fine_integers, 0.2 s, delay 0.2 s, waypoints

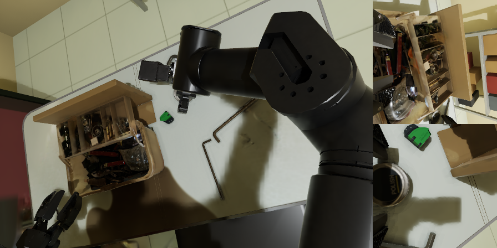R 510 -30 10, 20 43 -88, 91 -41 0, 82. L 271 324 195, 78 -24 -57, -29 -96 0, 45. Camera 230 -273 727, 22 34 -92, -23 -89 -38
51011,-2990,1033,-23691,-15267,-5938,8240,27103,32365,19471,26377,-3905,13760,4450

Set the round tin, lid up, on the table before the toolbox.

50940,-2933,818,-23670,-15251,-5931,5748,27068,32426,19521,26376,-3940,13845,4638
